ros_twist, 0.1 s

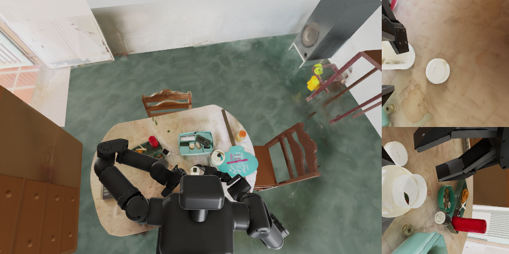R 234 9 41, 19 92 -34, 98 -20 0, 55. L 200 55 93, 27 -29 -92, 61 79 -7, 56. Camera 17 40 1204, 41 1 -91, 5 -100 2

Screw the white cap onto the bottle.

right_twist: {linear: {x: 0.000, y: 0.000, z: 0.000}, angular: {x: 0.00, y: 0.00, z: 0.00}}
right_gripper: {position: 0.015}
left_twist: {linear: {x: -0.018, y: 0.021, z: -0.019}, angular: {x: 0.22, y: 0.31, z: 0.13}}
left_gripper: {position: 0.056}
